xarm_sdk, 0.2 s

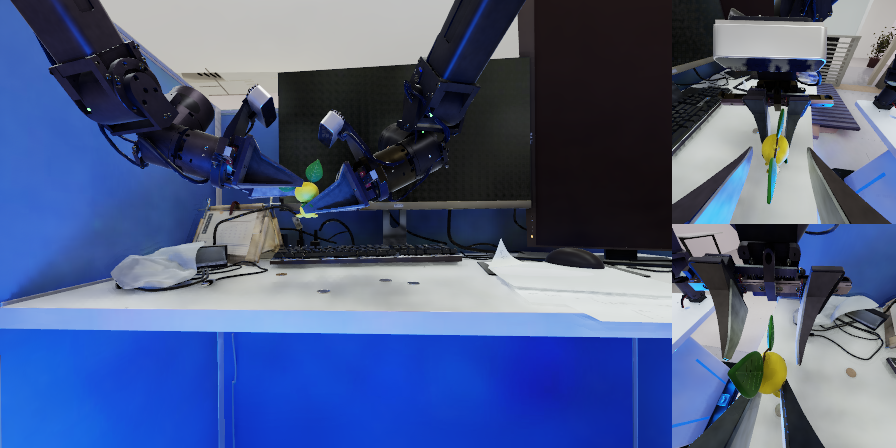R 383 -2 114, -12 89 -43, 99 12 -1, 17. L 376 22 145, 10 -95 -29, -99 -11 2, 53. Camera -30 -33 94, 100 0 0, 0 -100 -1
right.set_servo_cartesian([382.8, -2.1, 113.7, -178.1, -64.2, 95.4])
right.set_gripper_position(164)
left.set_servo_cartesian([376.3, 22.0, 144.7, 175.9, -72.8, -79.6])
left.set_gripper_position(510)

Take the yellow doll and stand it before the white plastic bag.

right.set_servo_cartesian([382.8, -2.0, 113.8, -178.2, -64.2, 95.5])
right.set_gripper_position(0)
left.set_servo_cartesian([381.3, 15.6, 139.6, 175.7, -72.5, -78.2])
left.set_gripper_position(506)
